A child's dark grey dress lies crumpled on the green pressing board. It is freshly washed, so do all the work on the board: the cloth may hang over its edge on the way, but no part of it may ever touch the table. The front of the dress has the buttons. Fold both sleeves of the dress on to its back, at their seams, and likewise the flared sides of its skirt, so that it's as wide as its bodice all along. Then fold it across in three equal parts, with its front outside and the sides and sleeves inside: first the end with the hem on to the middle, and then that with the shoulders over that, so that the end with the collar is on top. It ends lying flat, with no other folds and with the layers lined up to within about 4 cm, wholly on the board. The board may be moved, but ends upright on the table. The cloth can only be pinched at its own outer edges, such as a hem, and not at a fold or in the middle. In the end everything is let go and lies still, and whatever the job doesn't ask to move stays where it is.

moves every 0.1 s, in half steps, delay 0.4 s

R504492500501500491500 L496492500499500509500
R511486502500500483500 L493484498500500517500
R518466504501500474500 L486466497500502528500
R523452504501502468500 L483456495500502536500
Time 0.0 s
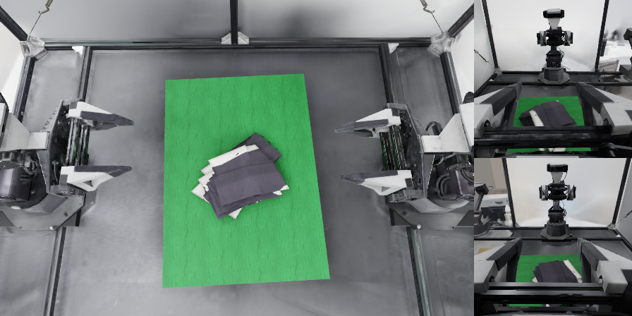C574 R537618288400492499499502600070 L458618289600493505505500400069

R527448503501502463500 L479450495500502540500
R527446505501502461500 L477448496500502540500
R529446502503500461500 L477448496500502540500
R530446500501500461500 L478450498501502542500
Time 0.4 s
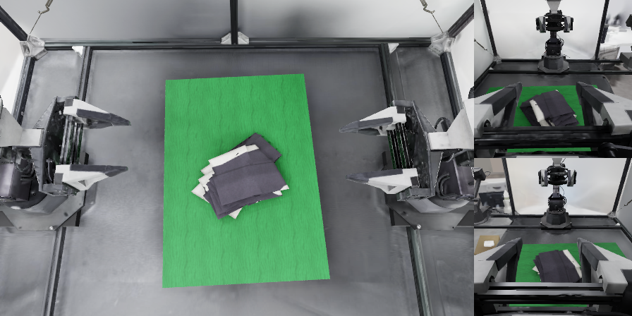C574 R539618289400506499499501600070 L456617289600507505505500400069

R528450500501500461500 L482456496499502545500
R526450501502500459500 L482456496499502545500
R525450499502500459500 L481454494499502543500
R527450499502498459500 L479454495501502542500
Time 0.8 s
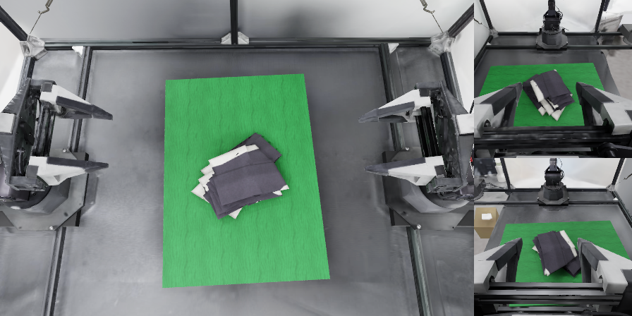C574 R545611290405530501501501600070 L451610288595532504503501400069

R527452499500498460500 L479452495501502542500
R530452500501498461500 L479454495499500543500
R518464502501500474500 L487468499500500528500
R509476501500500489500 L496482500500500513500
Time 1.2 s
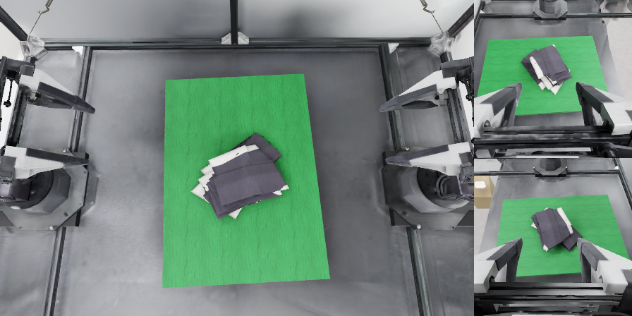C574 R551604291418557502503499600070 L447602287581559502501502400069

R500486500 L500490500
R497490499 L502492499
R497490499 L504492499
R499490498 L504492500
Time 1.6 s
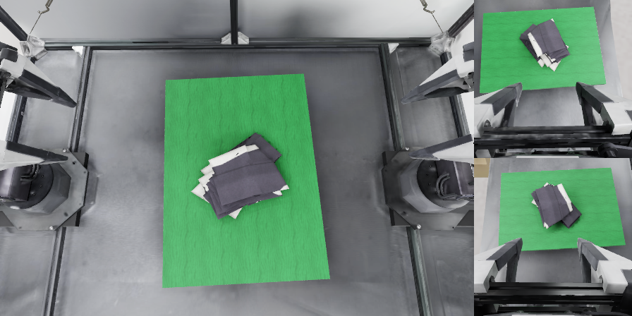C574 R555599291429570502502499600070 L444598287568573502500503400069

R499492498 L503492501
R499494498 L503496501
hold
hold
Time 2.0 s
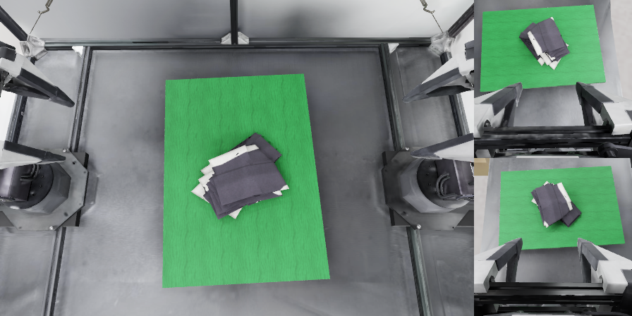C574 R555599291429571502502499600070 L444597286567574502500503400069

hold
hold
hold
R496508506500498500472 L510502505497498503462
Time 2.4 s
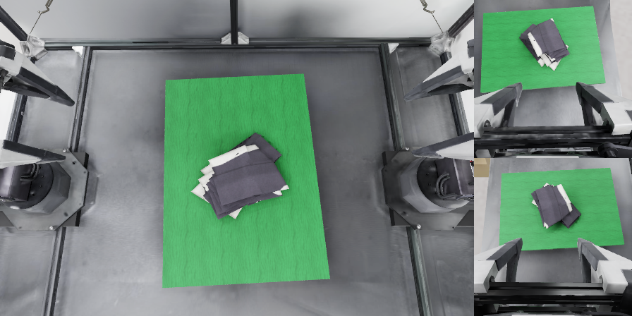C574 R555598291429570502502499600070 L444597286568574502500503400069

R492516514500498500472 L518506508496496506462
R485534529498500501483 L534514517491492512475
R482550537496500501500 L547520523491492516494
R479560542494498500500 L555526527491490521500
R477562542492496501500 L557526528489490521500
R473566544492496501500 L561530527487490522500
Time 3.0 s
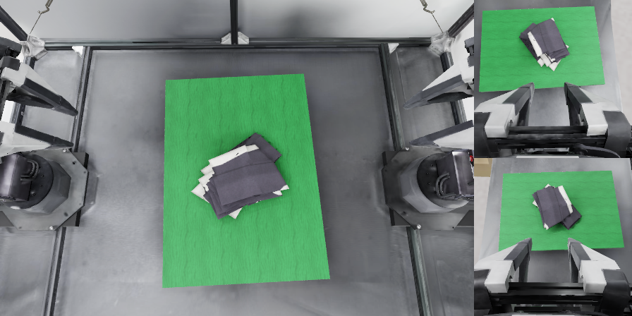C574 R554598292428570501500499600044 L446597287566575502502501400035

R473568544490496502500 L564532530487488522500
R481548528492496501500 L541520519490492514500
R481548530490496502500 L539522518490492514500
R479556531490494502500 L546524519490490514500
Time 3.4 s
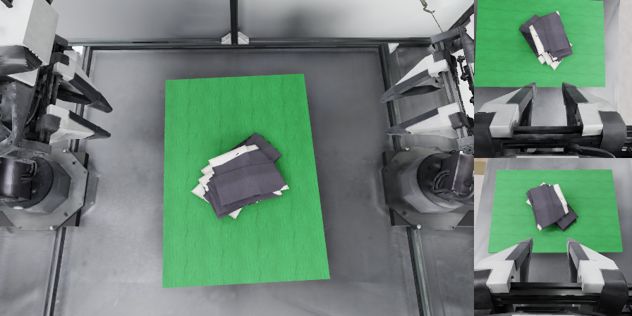C574 R550607299428569498497499600043 L457602292556583501509495400032

R482552532492498501500 L541524519492492514500
R483552534490496502500 L541526519490492514500
R480556533490492502500 L546530521488490515500
R483554536490496502500 L544530520490490514500
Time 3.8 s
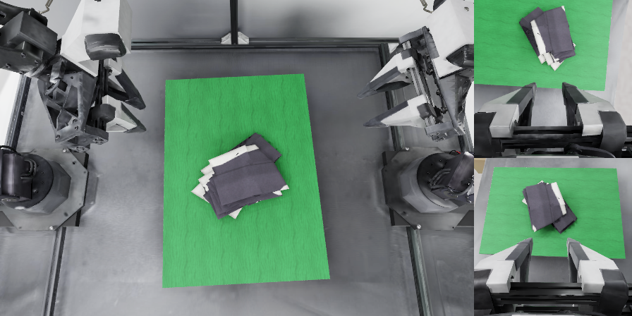C574 R546616305428569493492502600043 L466607295546589498515490402032

R481554535490496502500 L546532519492492514500
R481554535491492503500 L547536519490492514500
R479554535491492503500 L547538519490492514500
R482554537489494504500 L545540518491492512500
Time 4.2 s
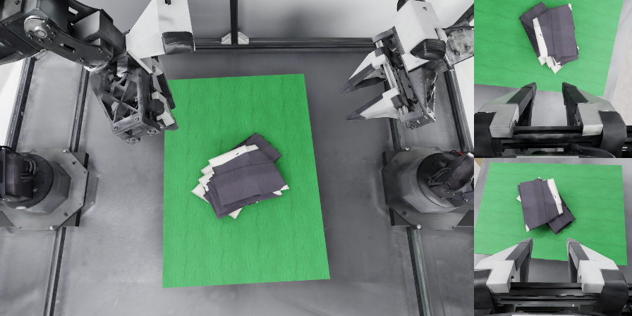C574 R543625311428568487488506599043 L476614299536593495522487403032

R481552535489492504500 L545542518493492509500
R481552535487492505500 L546544515493492509500
R491534521491496503500 L528522511495496504500
R491530521491496505500 L527524509495496504500
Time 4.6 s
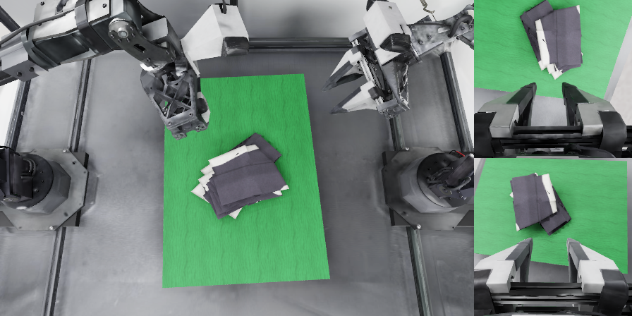C574 R539634318429567481482509598043 L486623302527596492529484406032

R487532524491492505500 L531530508495496504500
R484540531489490506500 L540544509496496506500
R489520523493494505500 L524522508
R489516523494494507500 L524524506497498499500
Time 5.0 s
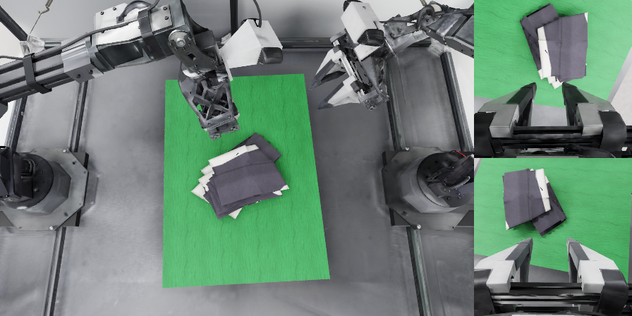C574 R535642324429566474477514596043 L494632305520597489533483407032

R486518524492490507500 L527530505
R484526531492490507500 L536544504499498498500
R489510523494494507500 L522522502
R491508521495494508500 L519524499
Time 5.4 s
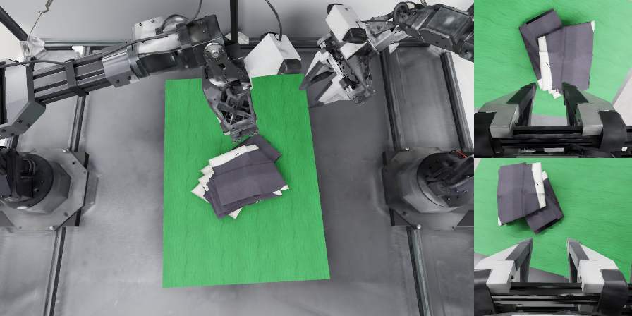C574 R533650328431564466472519594043 L500642306515598487536482408032

R490506519495492508500 L518530498500500494500
R491508521494492507500 L519540495
R494502517494492507500 L512534493
R494504517495492508500 L503524490
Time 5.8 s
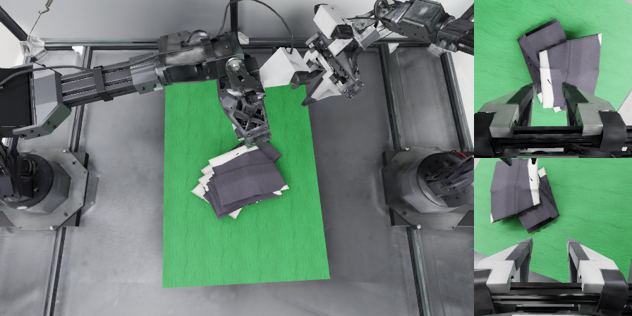C574 R530656332432561459466523591043 L505652307514598486538482409032

R492504520495490508500 L497514486
R494502517495492508500 L493504486
R495498515495494508500 L491500486
R496494512496496508500 L491496488
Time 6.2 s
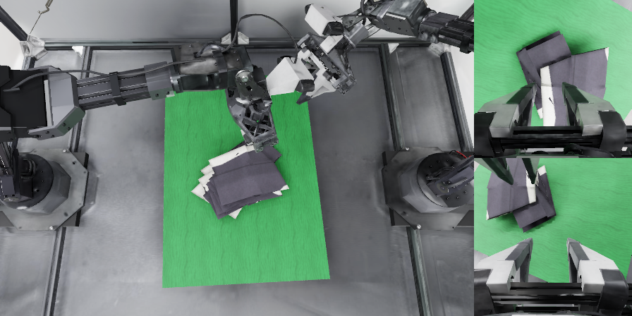C574 R528660334434559453460526588043 L509661308515598486539481410032

R498494511496496508500 L491492488
R498492511498496507500 L493488488
R498490511498496507500 L493490488
R498492511498494507500 L493490488
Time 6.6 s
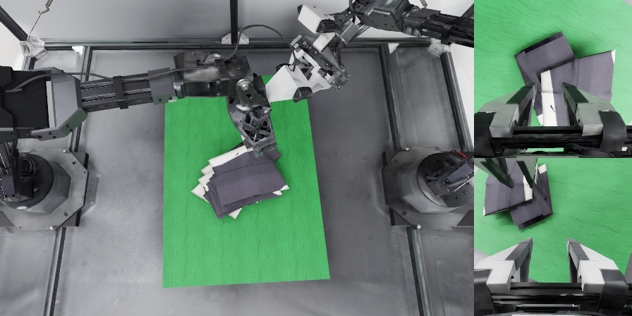C574 R527664337436556447455529585043 L509665307515598486539481410032

R499488509498496507500 L494486489
R502484506 L494480489
R504480505 L494478489
R504478505 L494478489
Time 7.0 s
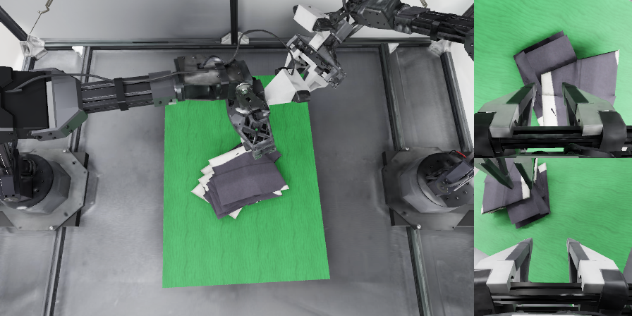C574 R526666338437554444453531582043 L509668307515598486539481410032

R503478503 L494478489
R503480503 L494478489
R503482503 L495476493
R502484499 L498476494
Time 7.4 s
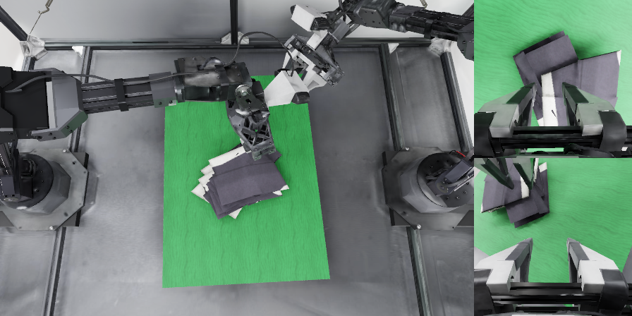C574 R525667339438553442451532581043 L509668307515598486539481410032

R500488500 L499486498
R501494497 L499494498
hold
hold
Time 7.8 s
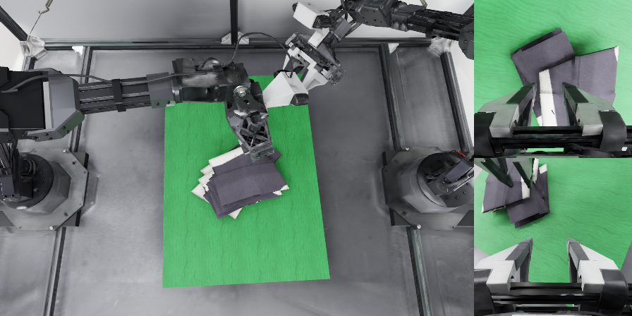C574 R526665339437552442451531582043 L508667306516598486538481409032

hold
hold
hold
hold
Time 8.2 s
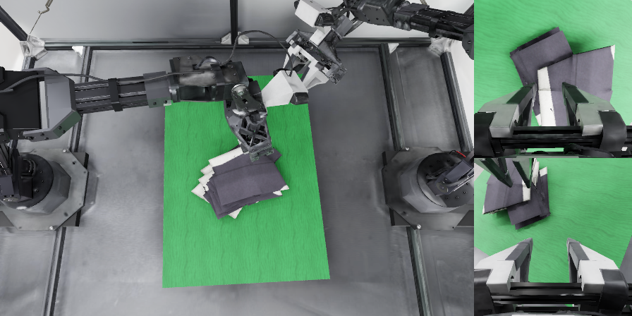C574 R525664340436552443451529582043 L508666305516598486537481409032

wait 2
R497500499499500498489 L496484501502508499500
R497498497502500499489 L492472503504516499500
R493496492502500499494 L487456505505528496500
R490494489501502497500 L484446508506536493500
R486494484 L476456509506540493500
R482492481503500497500 L470470511506540493500
